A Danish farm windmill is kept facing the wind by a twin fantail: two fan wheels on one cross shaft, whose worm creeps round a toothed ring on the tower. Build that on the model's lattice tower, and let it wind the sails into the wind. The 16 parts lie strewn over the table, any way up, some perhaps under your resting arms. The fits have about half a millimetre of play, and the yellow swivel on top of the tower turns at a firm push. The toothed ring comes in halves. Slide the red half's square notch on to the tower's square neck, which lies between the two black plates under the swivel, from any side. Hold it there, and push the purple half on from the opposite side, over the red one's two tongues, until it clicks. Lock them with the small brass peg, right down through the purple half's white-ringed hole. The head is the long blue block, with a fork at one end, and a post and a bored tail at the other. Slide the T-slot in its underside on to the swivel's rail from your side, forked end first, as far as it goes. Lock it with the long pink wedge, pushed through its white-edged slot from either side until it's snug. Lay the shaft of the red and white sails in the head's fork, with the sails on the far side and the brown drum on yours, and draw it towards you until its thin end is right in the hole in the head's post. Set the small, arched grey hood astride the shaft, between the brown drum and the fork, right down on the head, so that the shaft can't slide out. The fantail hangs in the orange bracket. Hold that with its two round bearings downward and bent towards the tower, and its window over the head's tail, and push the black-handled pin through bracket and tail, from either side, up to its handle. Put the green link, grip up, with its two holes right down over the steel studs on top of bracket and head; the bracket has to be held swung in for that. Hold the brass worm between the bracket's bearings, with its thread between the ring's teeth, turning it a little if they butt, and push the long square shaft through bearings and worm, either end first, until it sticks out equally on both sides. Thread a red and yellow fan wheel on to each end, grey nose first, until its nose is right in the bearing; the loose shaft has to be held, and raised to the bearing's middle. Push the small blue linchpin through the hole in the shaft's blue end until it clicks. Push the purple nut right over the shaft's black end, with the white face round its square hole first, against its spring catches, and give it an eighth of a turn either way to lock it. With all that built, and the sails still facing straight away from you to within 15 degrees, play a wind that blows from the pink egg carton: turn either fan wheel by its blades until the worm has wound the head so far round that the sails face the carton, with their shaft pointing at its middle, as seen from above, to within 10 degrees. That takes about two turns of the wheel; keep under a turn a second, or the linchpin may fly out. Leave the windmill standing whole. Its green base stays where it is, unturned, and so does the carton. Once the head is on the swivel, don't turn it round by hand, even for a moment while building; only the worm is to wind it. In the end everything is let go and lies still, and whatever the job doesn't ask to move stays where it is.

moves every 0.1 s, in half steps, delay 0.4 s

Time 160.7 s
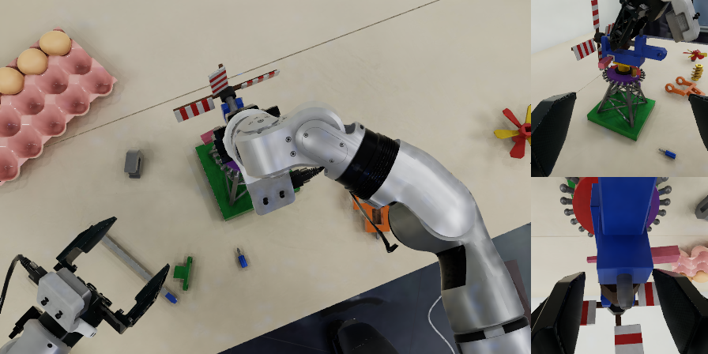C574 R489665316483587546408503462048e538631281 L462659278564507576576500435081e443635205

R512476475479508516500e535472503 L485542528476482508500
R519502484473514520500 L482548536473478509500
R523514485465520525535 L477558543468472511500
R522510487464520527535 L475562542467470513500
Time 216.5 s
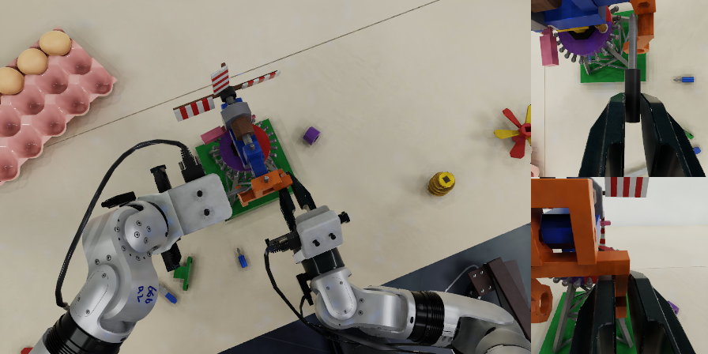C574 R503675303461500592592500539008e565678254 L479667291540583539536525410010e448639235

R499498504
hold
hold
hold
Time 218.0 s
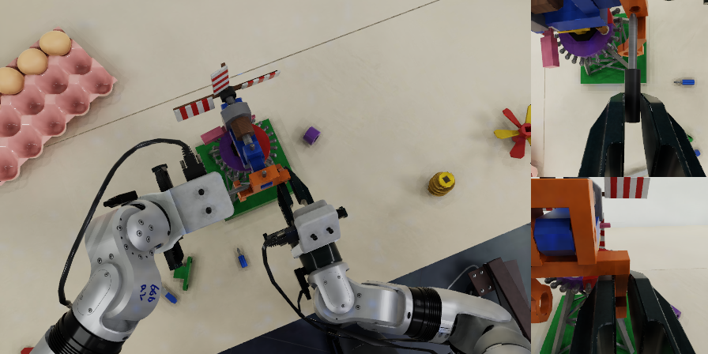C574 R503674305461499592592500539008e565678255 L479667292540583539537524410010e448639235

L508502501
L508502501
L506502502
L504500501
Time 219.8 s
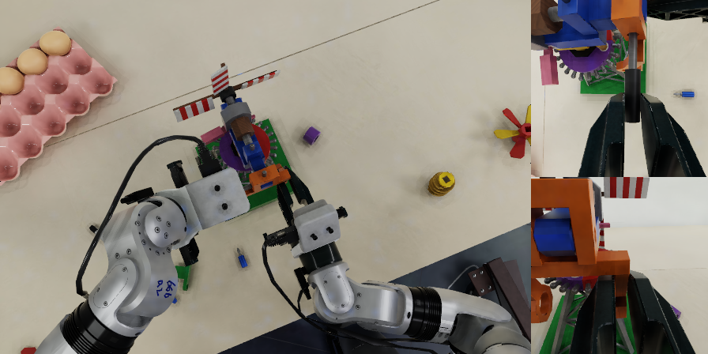C574 R503675305461499592592500539008e565678255 L484667293541582540538525411010e450640238

L510502506
L511502504
L511500504
L513502505
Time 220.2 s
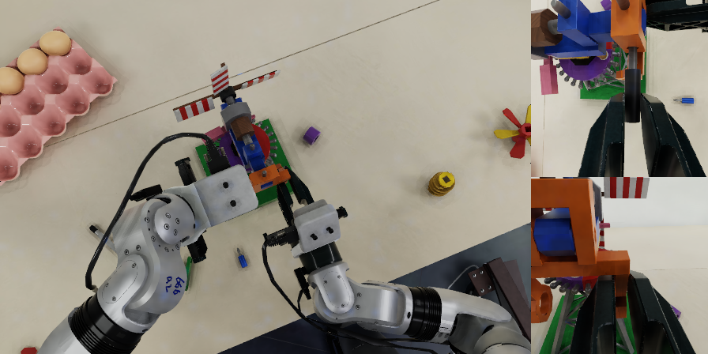C574 R503674305461499592592500539008e565678255 L486667294541582540538525411010e451640240

L514502508
L500500500500500500491
hold
R496500499
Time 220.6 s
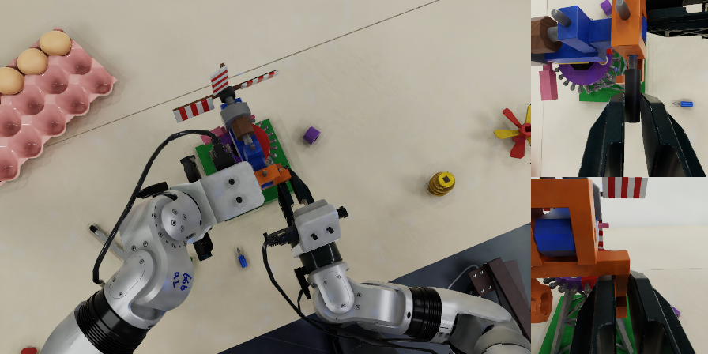C574 R503674305462499592592500538008e565678255 L487667294540582540539524411010e452640241

hold
hold
L507500503
L511500504502498501491
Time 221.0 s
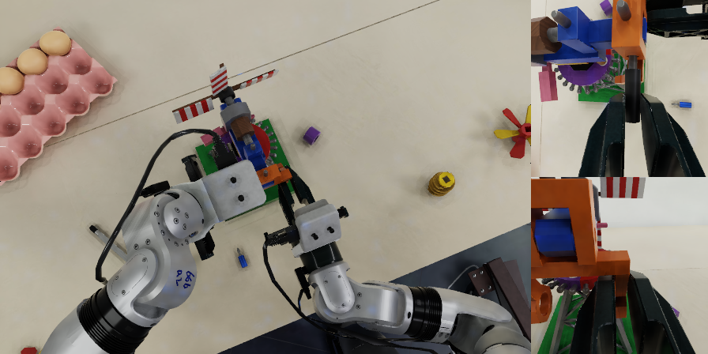C574 R503674305462499592592500538008e565678255 L488667294540583539539523411010e452640242

L515500506
L500500500500500500491
L500500500500500500491
hold
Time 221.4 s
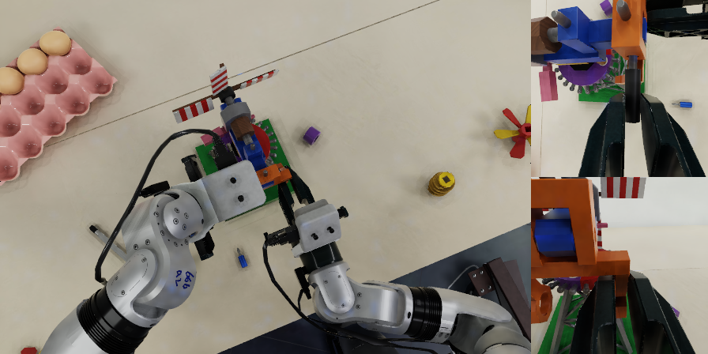C574 R503675305462499592592500538008e565678255 L488667294540583540539524411010e452640242

hold
hold
L500500500
L498500499
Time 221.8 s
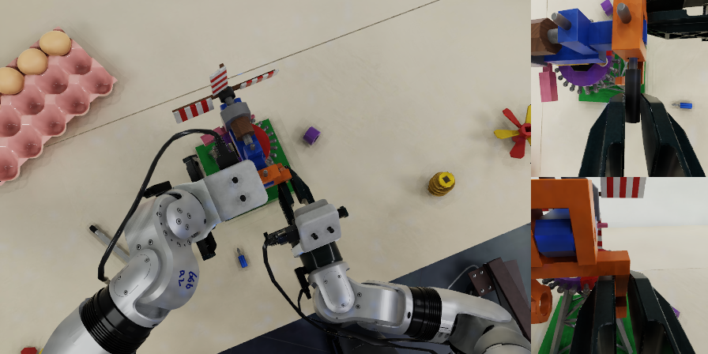C574 R503675305462499592592500538008e565678255 L488667294539583540540524411010e452640242

L497500497502500501491
L495500496504500501491
L495500496
L496500499
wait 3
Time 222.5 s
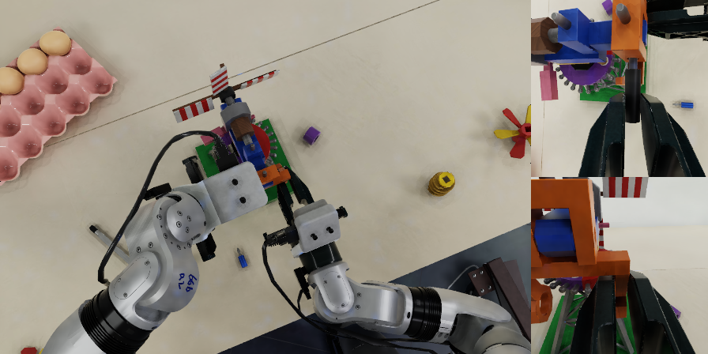C574 R502675305461499592592500539008e565678255 L488667294539582542540526412010e452640241

hold
L502500501
L506500502501500498491
L509500505
L512500507501504498491
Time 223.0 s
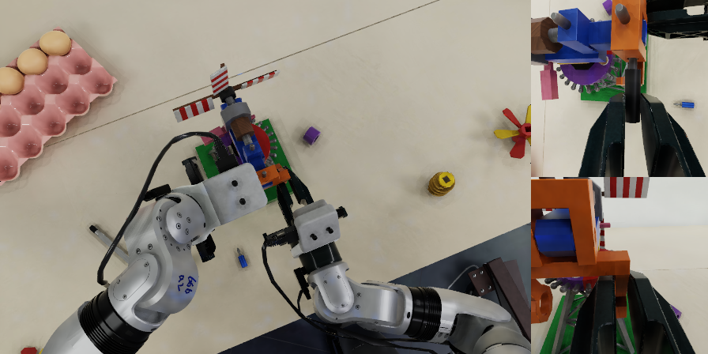C574 R502674305461499592592500539008e564678255 L487667294539582542540526412010e452640241

L510500506
L500500500500500500491
hold
hold
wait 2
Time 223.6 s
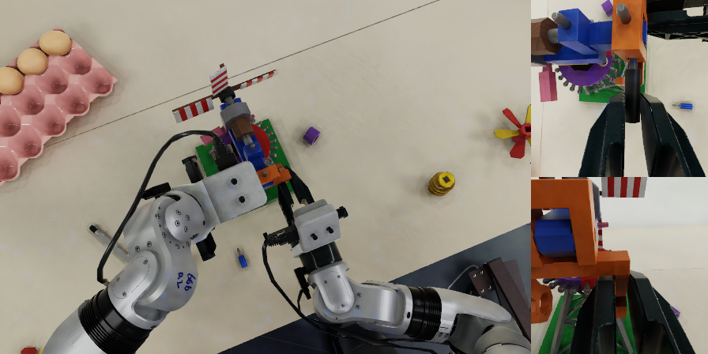C574 R503675305461499592592500539008e565678255 L488667294540582541540524412010e452640241

L506500502
L509500504
L513500505502502501491
L514500508504502501491
L500500500500500500491
L500500500
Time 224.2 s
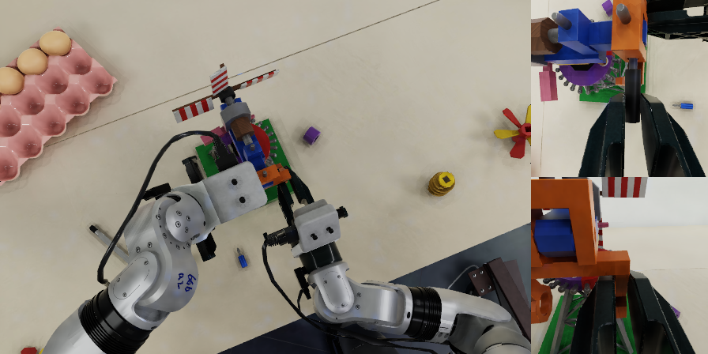C574 R503675305461499592592500539008e565678255 L488667294539582541540525412010e452640242

L501500498
hold
hold
hold
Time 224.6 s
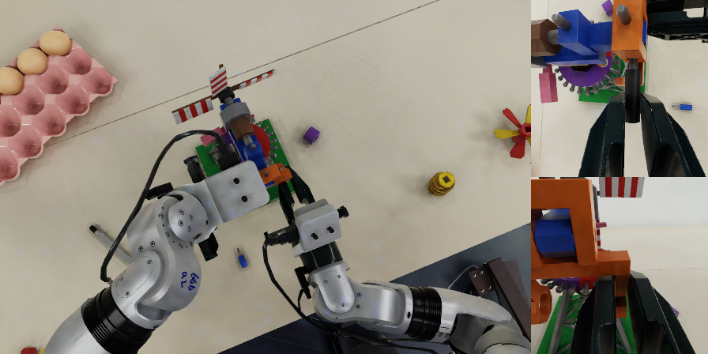C574 R503675305462499592592500538008e565678255 L488667294539582541541525412010e452640242

L504500501
L507500503502502501491
L509500504504502501491
L511500504
L511498504
L500500500500500500491
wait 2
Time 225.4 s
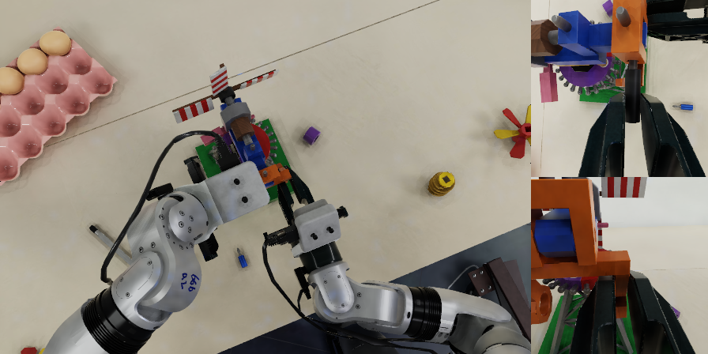C574 R503675305462499592592500538008e565678255 L488667295539582542541525412010e452640242

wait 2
L498500499
L497500497
L497500497502500501491
L497500497
hold
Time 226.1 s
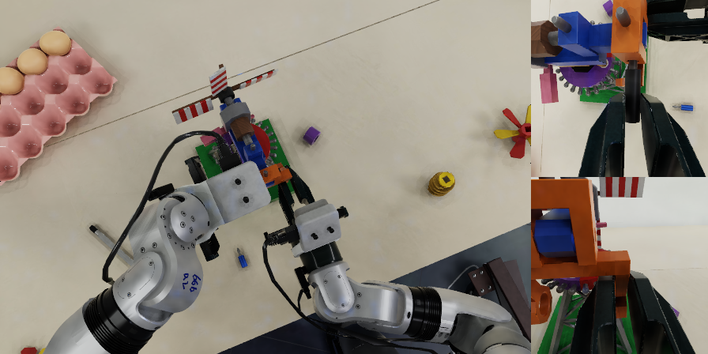C574 R503675305462499592592500538008e565678255 L488667295539582542541525412010e452640242

hold
hold
L498500499501502498491
L497500501501506496491
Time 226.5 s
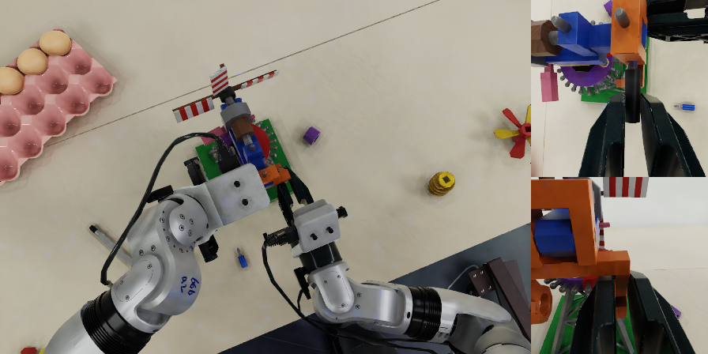C574 R503675305461499592592500539008e565678255 L488667294539582543540527412010e452641241

R500500500 L501500503
R498500499 L505500504
L507498503
R496500499 L511498504
R494498498500498500494 L514498503
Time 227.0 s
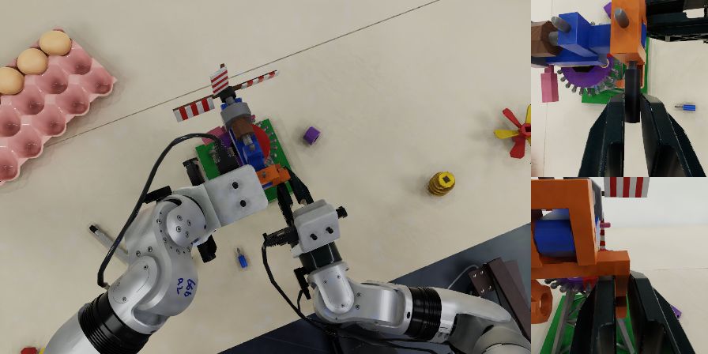C574 R502675305461499592592500539008e564678255 L488667294540581543539527412010e452641241

R494498498 L514498503500504500491
R493498497 L514498503
R493498497 L514498503
R493500497 L512498502
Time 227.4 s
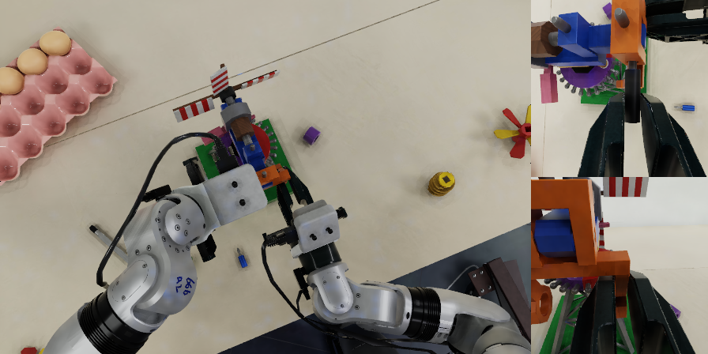C574 R503675305462500592592500538008e564678255 L488667294540581542539526412010e452641241

R493498497 L512498502
R493498497 L512498502
R494500498 L510500502
R494500498 L508500501
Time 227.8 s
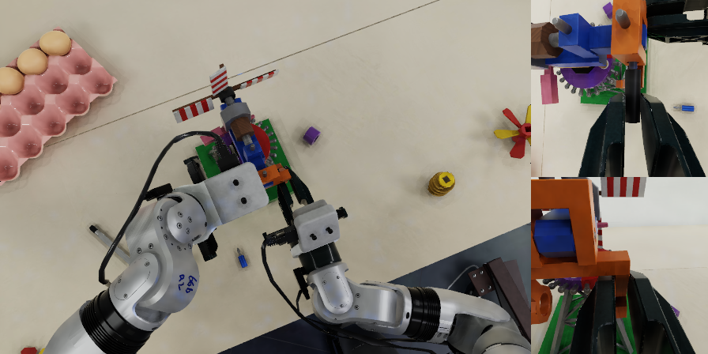C574 R503675305462500593593500538008e564678255 L488667295540581542540526412010e452641242

R494500498 L506498500
R494500498 L504500500
R498500499 L503500499
R500500500500500500494 L498500499500500500491
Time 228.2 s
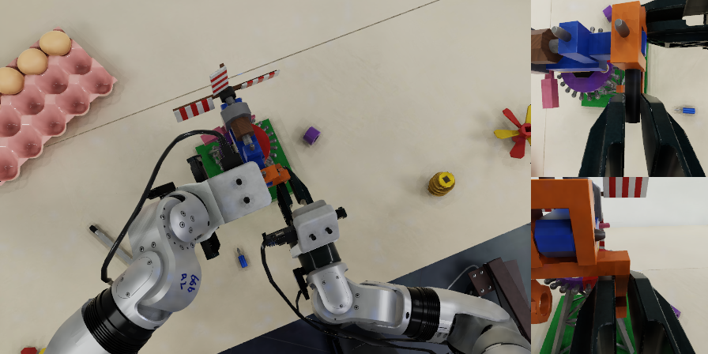C574 R502674305462499592592500538008e564678255 L489667295541581542539526412010e452641242

L499500497500500500531
L499500497500500500531
L496502499498498499522
L491502501
L491502501
L491502501
L493500502
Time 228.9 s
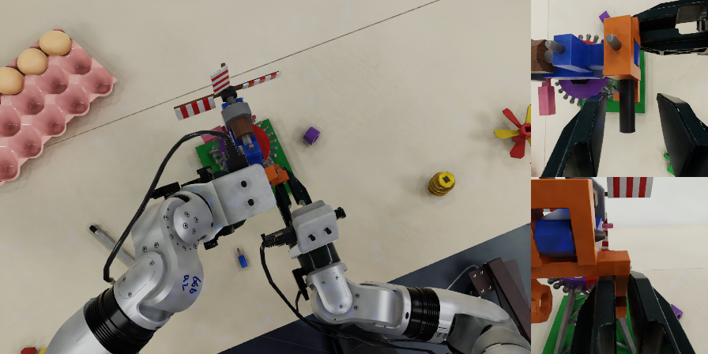C574 R502674305461499592592501539008e564678255 L491666295542581541536527411037e452641242

L494502500
R501500503504500501494 L496500500
R502500505
R502498505508500501494
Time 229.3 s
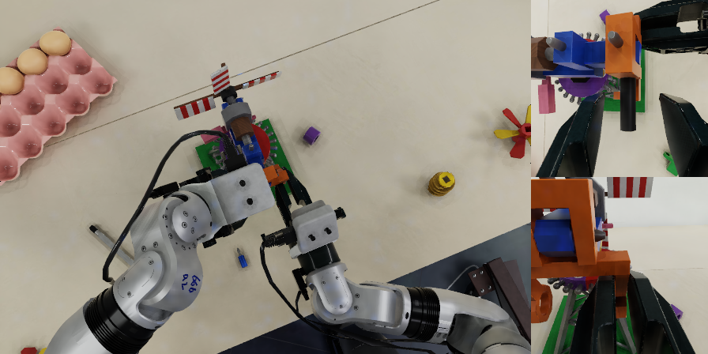C574 R502674305461499592592501539008e564678255 L490667295542581541537526411039e452641242

L487478489
L477456476
L463478469496510509500
L460514465491520518500
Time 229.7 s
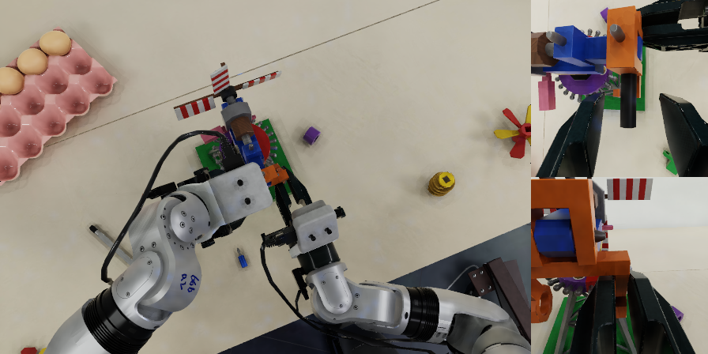C574 R502674305461498592592501539008e564678255 L490667295542581541538526411039e452640241

L459552472487526523493
L462570477486524525493
L469568482487522523500
L467568479485520522500
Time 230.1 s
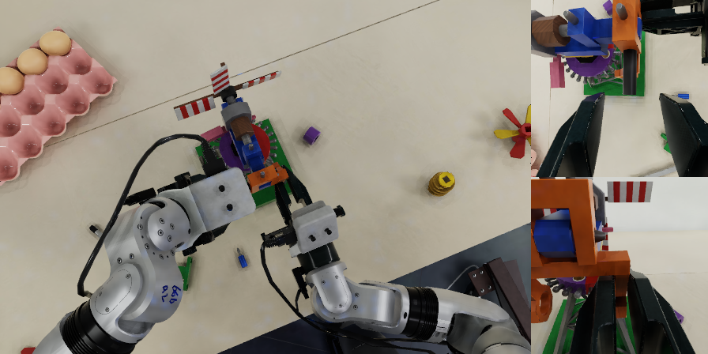C574 R502674305461496592592500539008e564678255 L484663291540583540536526410039e449637238

L464570476484522524500
L467564479486518520500
L467562475485520522500
L466564472483522521500
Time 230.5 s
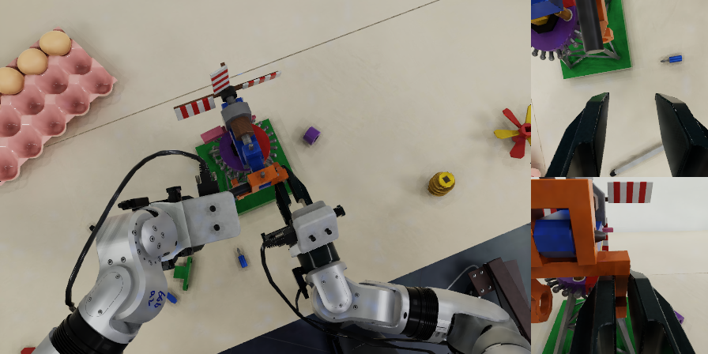C574 R502674305461496592592500539008e564678255 L477674286533591526518521404033e447638234

L470558471484520520500
L468548473484518520500
L472538472485518518500
L474532473487516517500
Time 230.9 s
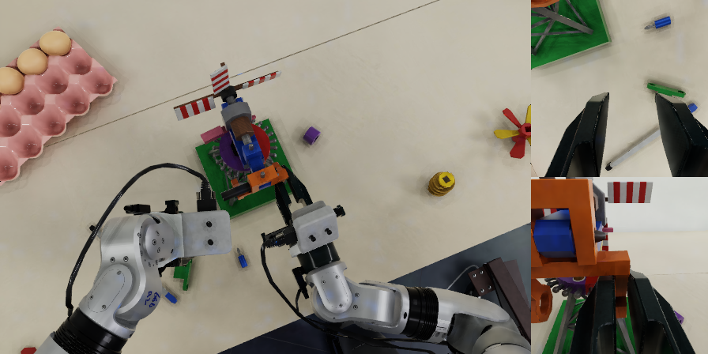C574 R502674305461496592592500539008e564678255 L472684283525596516507515401033e447640233

L477528476489514513500
L485518484493508508500
L491518490493506506500
L493518491496504505500
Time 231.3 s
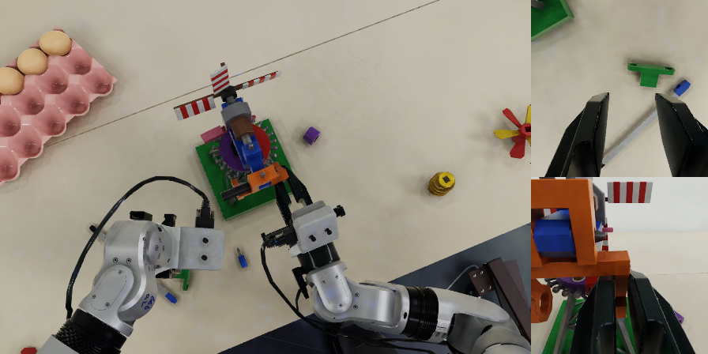C574 R502674305461496592592500539008e564678255 L467692278515599504494505400033e447641233

L495522492496504505500
L497522492497504503500
L498520495
L498520495497504503500e502498505
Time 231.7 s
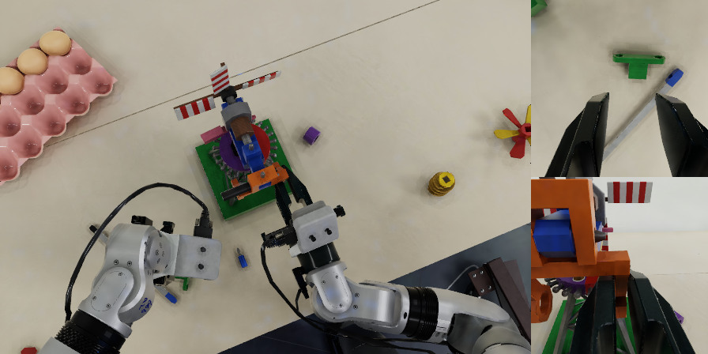C574 R502674305461496592592500539008e564678255 L465694276511599501490502400033e447642232

L500516496e502496505
L502512494
L504508495
L505504498
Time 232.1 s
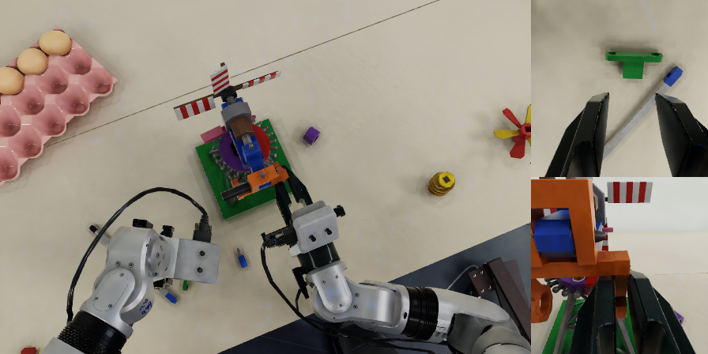C574 R502674305461496592592500539008e564678255 L464697275510600499489500401033e447643232

L505502498
L505502498
hold
hold
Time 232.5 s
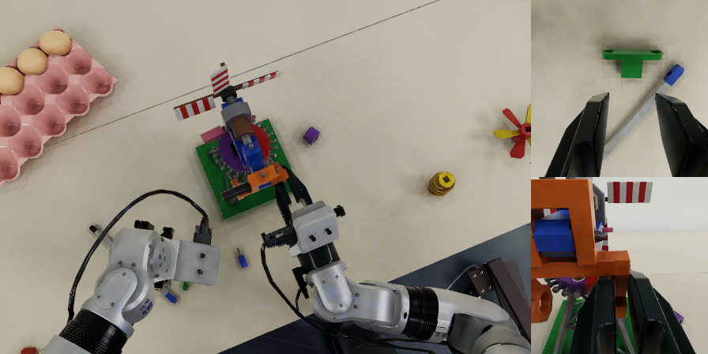C574 R502674305461496592592500539008e564678255 L464699275508600499488500401033e447642233

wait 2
L502512501
L504524500
L504528500
L498522499
L496518500
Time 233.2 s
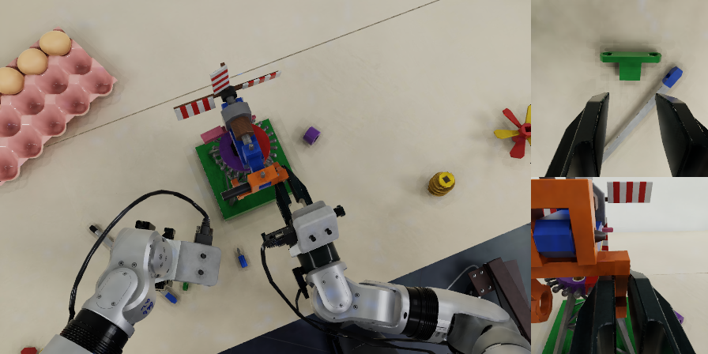C574 R502674305461496592592500539008e564678255 L464699275509600498488499401033e447642233

L494518498
L497520497
L496518499
L496514499
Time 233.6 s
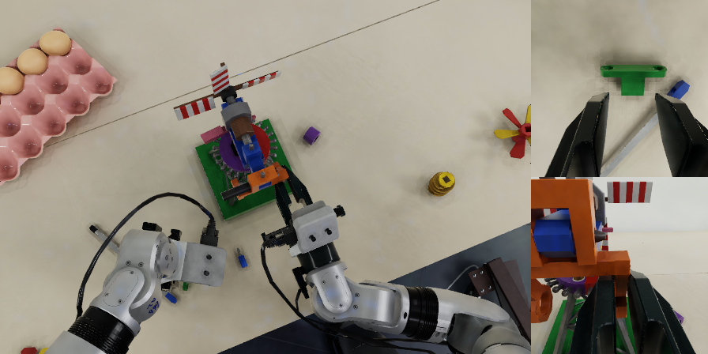C574 R502674305461496592592500539008e564678255 L466703275510599498488499401033e448644234

L494510498
L495510496
L497510497
L496508499
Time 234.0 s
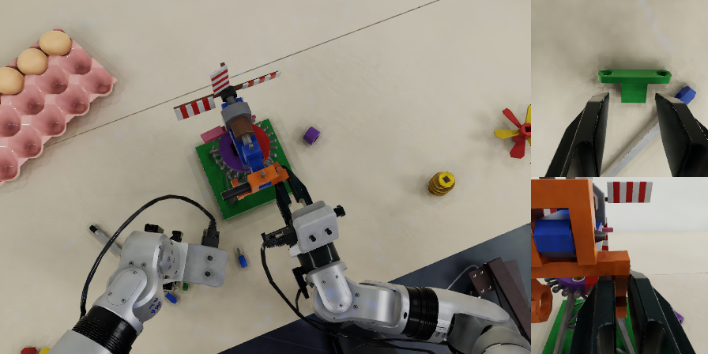C574 R502674305461496592592500539008e564678255 L466705275510600498488499401033e448646234

L496504499
L494504498499500502468
L495504496499500502468
L495504496499500502482
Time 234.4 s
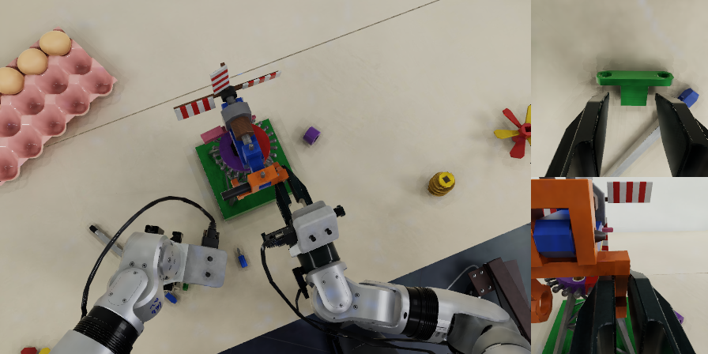C574 R502674305461496592592500539008e564678255 L466706275510600498488499401033e449646234

L496502499499500502484
L495502496499500502484
L497502497499500502484
L497502497
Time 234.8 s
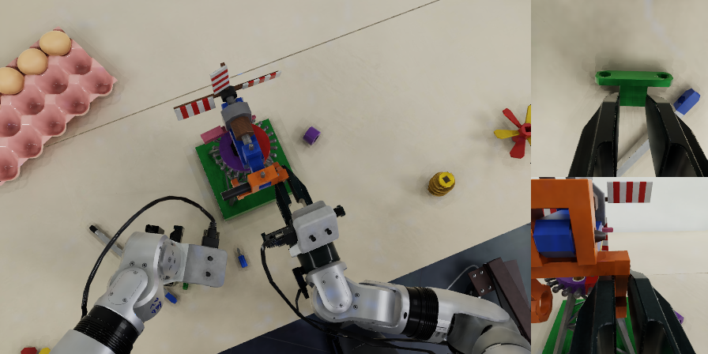C574 R502674305461496592592500539008e564678255 L466707275510600498488500401017e449646234

L497502497
L497502497
L497502497
L497502497
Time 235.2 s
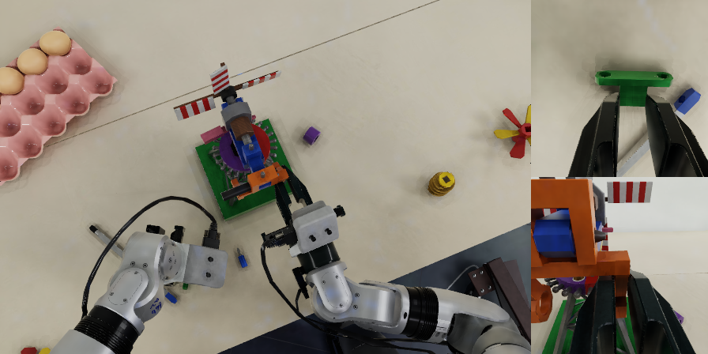C574 R502674305461496592592500539008e564678255 L466707275509600498486500401017e449646234

L497502497
L497502497
L497502497
L497476497
L496450499
L502434511514506503490
L510432525530512505490
L510446530540518507490
L507456537543520510490
L509460538543522510490
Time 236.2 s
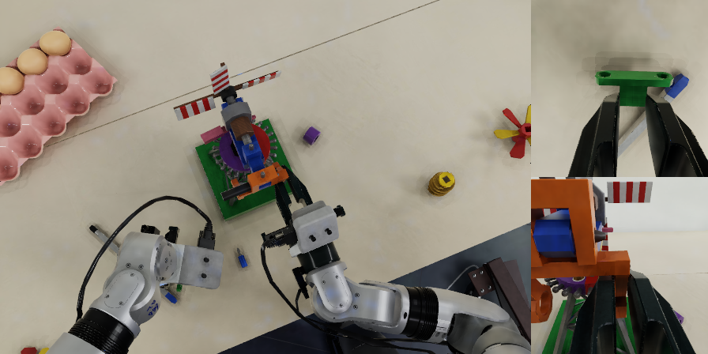C574 R502674305461496592592500539008e564678255 L464701275506600500487501401017e447643232

L508460535543522510490
L509458533543522510490
L512456535541524509490
L515454534541524509490
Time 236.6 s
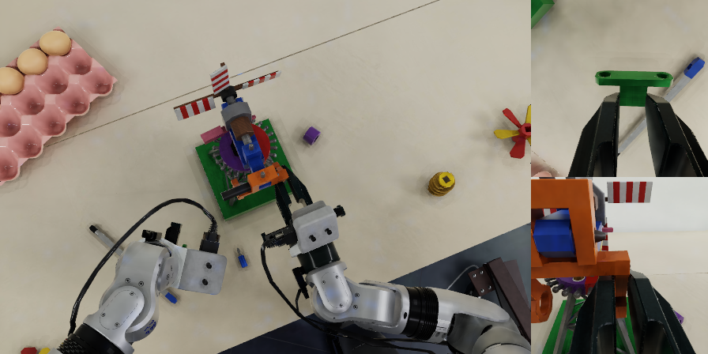C574 R502674305461496592592500539008e564678255 L465694279503598519477519405017e445640229

L513454533541526509490
L514454531541526509490
L514454531541526511490
L516452530541526511490
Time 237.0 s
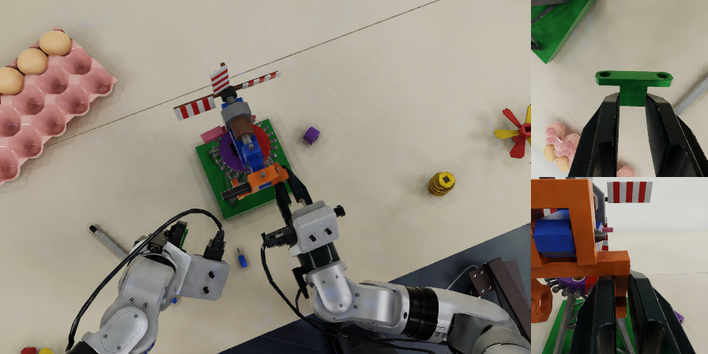C574 R502674305461496592592500539008e564678255 L466687284501590544463542417017e444638225

L515452529541526511490
L515452527539528511490
L518454526539528511490
L519454524539528511490
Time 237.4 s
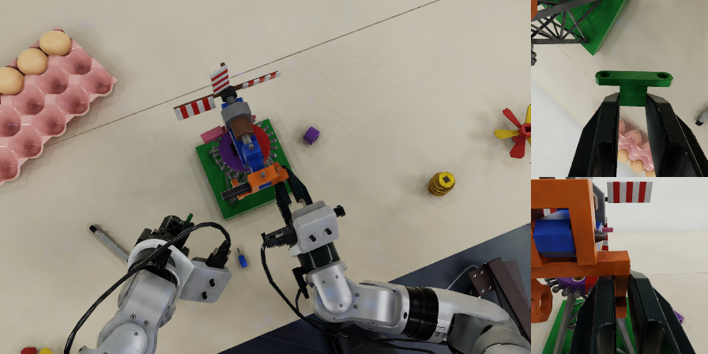C574 R502674305461496592592500539008e564678255 L467682289504579562450555433017e444637223

L517456524538528512490
L516456521536528512490
L518458520536528512490
L520462516534528511490
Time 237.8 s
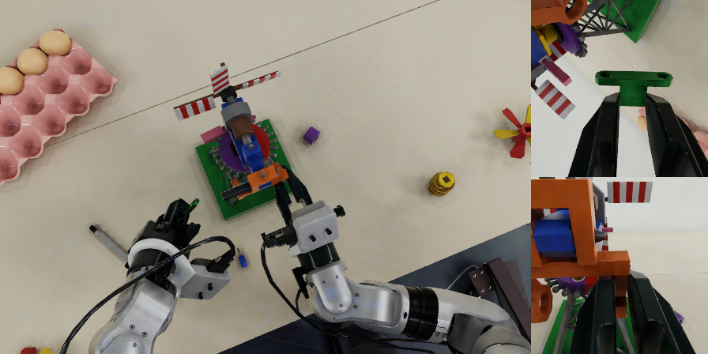C574 R502674305461496592592500539008e564678255 L470673294512561579437566459017e443636220

L520462516534528513490
L523464513534530513490
L525466512534532513490
L528466511534532513490
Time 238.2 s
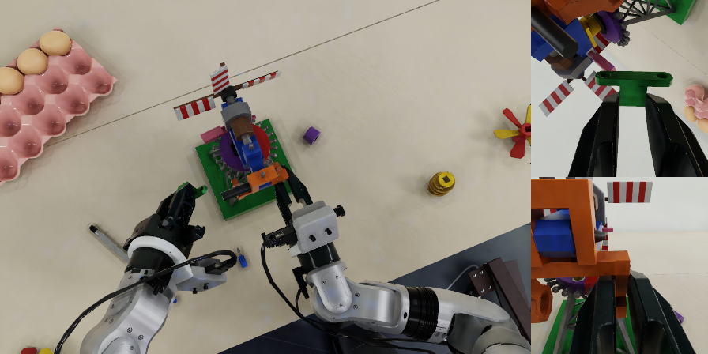C574 R502674305461496592592500539008e564678255 L473667297521545587429568482017e443636220

L527468508532532512490
L528468506532532512490
L529468507532532512490
L530468505531534514490
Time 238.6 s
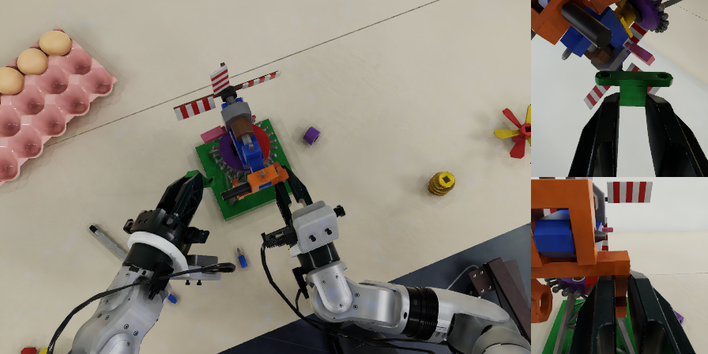C574 R502674305461496592592500539008e564678255 L477661299534529589423563509017e443637220

L530468505531534514490
L528470504529534513490
L528472504529532513490
L526472504529532513490
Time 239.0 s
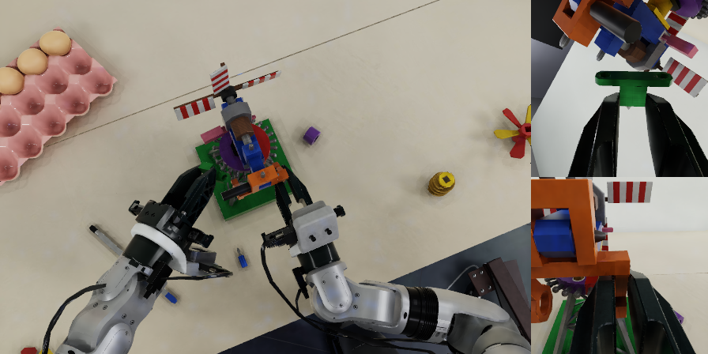C574 R502674305461496592592500539008e564678255 L482656300552514584424552539017e444638223

L526470504529532513490
L524470505529534513490
L524472505529534513490
L519474505528534515490
